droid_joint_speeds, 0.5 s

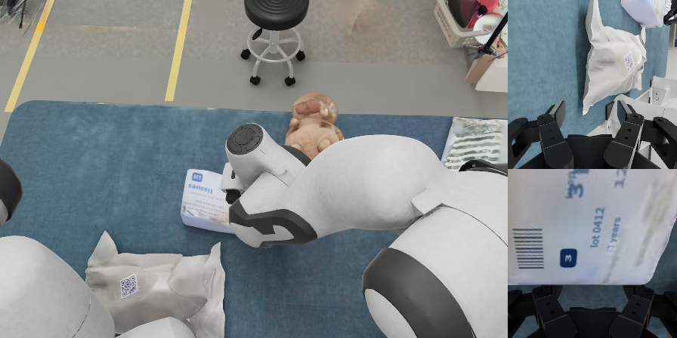R joints 40 15 -3 -137 -15 142 -80, 383 11 52, -2 -22 -97, 100 -9 0, 71. L joints 30 23 45 -132 -26 93 51, 136 525 102, 5 -79 -61, -2 -61 79, 62. Camera 16 50 1009, 44 2 -90, 5 -100 0

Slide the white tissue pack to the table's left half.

[0.09, 0.20, 0.07, 0.34, 0.05, -0.16, 0.09, 0.17, 0.00, 0.00, 0.00, 0.00, 0.00, 0.00, 0.00, 0.27]
